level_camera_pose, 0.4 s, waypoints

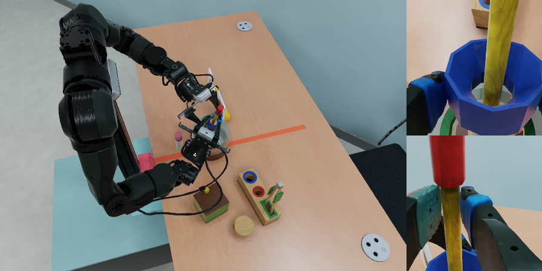R 40 667 534, 48 -34 81, 88 26 -40, 10. L 33 740 574, 62 53 -58, -75 17 -64, 50. Camera 922, 0 82 57, 100 0 0
R510667384548466581588526460010 L508685394562553442425517436050

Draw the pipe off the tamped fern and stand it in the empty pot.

R510671385547466582588526460000 L508685394562553442425517436009
